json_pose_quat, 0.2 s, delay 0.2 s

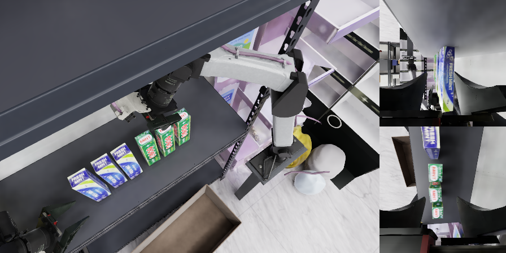R 258 -71 238, 10 49 -86, 99 1 12, 74. L 205 257 81, 15 -65 -74, 97 24 -1, 63. Camera -60 40 795, 38 -27 -88, -58 -81 0
{"right": {"position": [0.258, -0.071, 0.238], "rotation": [0.139, -0.668, -0.697, -0.220], "gripper": 0.074}, "left": {"position": [0.205, 0.257, 0.081], "rotation": [0.278, 0.573, 0.737, -0.226], "gripper": 0.063}}

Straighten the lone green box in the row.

{"right": {"position": [0.249, -0.061, 0.224], "rotation": [0.179, -0.679, -0.685, -0.191], "gripper": 0.075}, "left": {"position": [0.205, 0.256, 0.081], "rotation": [0.279, 0.573, 0.736, -0.227]}}
